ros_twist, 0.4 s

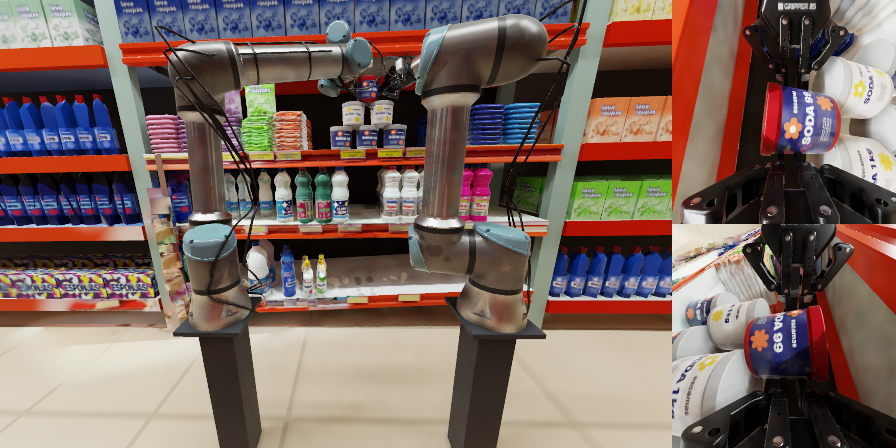R 619 -145 575, 69 68 -23, 26 6 96, 16. L 584 -31 583, 95 -20 -23, -25 -7 -97, 15. Camera -559 14 277, 97 4 -25, 4 -100 -2

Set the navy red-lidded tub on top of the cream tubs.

right_twist: {linear: {x: -0.033, y: -0.023, z: 0.002}, angular: {x: 0.00, y: 0.01, z: 0.00}}
right_gripper: {position: 0.015}
left_twist: {linear: {x: -0.041, y: 0.003, z: 0.000}, angular: {x: 0.00, y: 0.00, z: 0.00}}
left_gripper: {position: 0.015}
